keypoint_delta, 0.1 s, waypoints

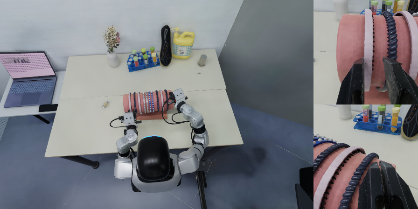R 65 842 498, -49 30 82, 86 0 51, 0. L -157 875 405, -10 22 97, 99 -4 11, 20. Camera 1057, -1 89 45, 100 2 0

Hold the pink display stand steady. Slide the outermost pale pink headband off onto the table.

R500512499499498499499498499 L494504506495514495504511497
